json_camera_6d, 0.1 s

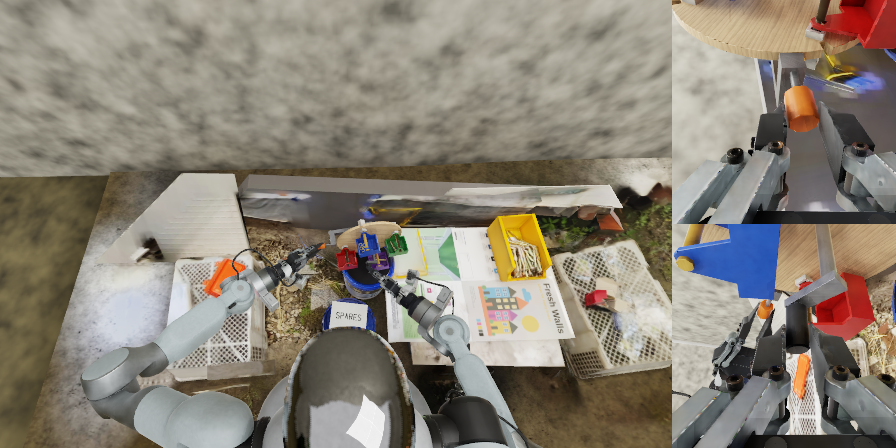R 103 138 1112, -69 -52 50, 35 36 86, 14. L -51 72 1160, 79 -48 38, -10 51 85, 20. Camera 1267, -2 -44 -90
{"right": {"position": [0.103, 0.138, 1.112], "rotation": [0.626, -0.777, 0.068, 0.354, 0.361, 0.862], "gripper": 0.014}, "left": {"position": [-0.051, 0.072, 1.160], "rotation": [0.607, 0.709, -0.359, -0.097, 0.515, 0.852], "gripper": 0.020}}

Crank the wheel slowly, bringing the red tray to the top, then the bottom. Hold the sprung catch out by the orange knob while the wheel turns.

{"right": {"position": [0.102, 0.140, 1.115], "rotation": [0.626, -0.776, 0.069, 0.355, 0.363, 0.862], "gripper": 0.007}, "left": {"position": [-0.051, 0.072, 1.160], "rotation": [0.607, 0.709, -0.359, -0.097, 0.515, 0.852], "gripper": 0.007}}
